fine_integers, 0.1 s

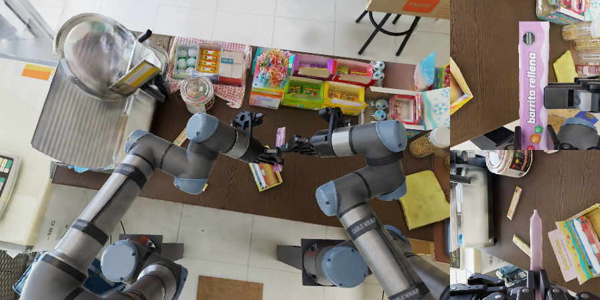R 340 -157 291, 9 70 -71, -8 -70 -71, 10. L 300 -130 282, -8 -70 -71, -8 -71 70, 28. Camera 66 6 1203, 28 2 -96, 3 -100 -1
33952,-15668,29116,-23526,1389,-642,950,30031,-13012,28236,23583,-1374,-578,2834

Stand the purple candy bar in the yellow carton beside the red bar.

33957,-15675,29096,-23533,1390,-645,0,30039,-13040,28235,23580,-1372,-584,506
